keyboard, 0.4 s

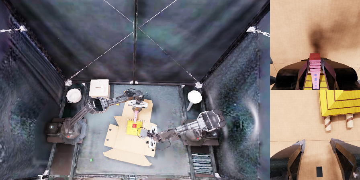R 113 1202 171, -43 90 9, 20 0 98, 44. L 34 1214 381, -7 96 -27, 99 2 -16, 21. Camera 1250, 2 90 43, 100 -2 0

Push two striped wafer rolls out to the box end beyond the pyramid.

L> a2 f6 s13 x21
